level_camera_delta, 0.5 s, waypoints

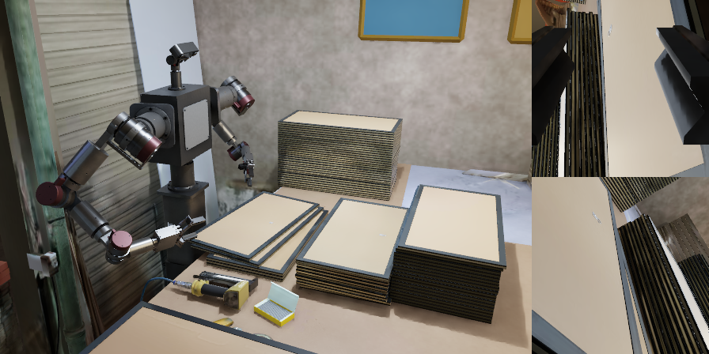R -247 792 1620, 71 5 70, 38 -86 -34, 82. L -74 805 2164, 11 21 -97, -18 97 18, 38. Camera 932, 0 34 94, 100 0 0

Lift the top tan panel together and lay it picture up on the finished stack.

R530498518521525520501 L515513535510490493499
